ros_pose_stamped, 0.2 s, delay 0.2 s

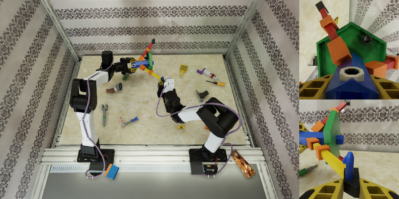R 377 -70 179, 98 19 -9, 19 -98 -9, 17. L 515 97 180, 40 -88 -25, 58 3 81, 38. Camera -173 -11 966, 49 2 -87, 0 -100 -2
right_pose: {position: {x: 0.3766, y: -0.0703, z: 0.1789}, orientation: {x: -0.736, y: -0.037, z: -0.669, w: 0.098}}
right_gripper: {position: 0.0169}
left_pose: {position: {x: 0.5146, y: 0.0971, z: 0.1801}, orientation: {x: 0.694, y: 0.378, z: -0.046, w: 0.612}}
left_gripper: {position: 0.0380}

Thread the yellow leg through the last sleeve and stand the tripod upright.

right_pose: {position: {x: 0.3837, y: -0.0646, z: 0.1779}, orientation: {x: -0.736, y: -0.034, z: -0.669, w: 0.101}}
right_gripper: {position: 0.0116}
left_pose: {position: {x: 0.5144, y: 0.0970, z: 0.1799}, orientation: {x: 0.694, y: 0.379, z: -0.047, w: 0.611}}
left_gripper: {position: 0.0000}
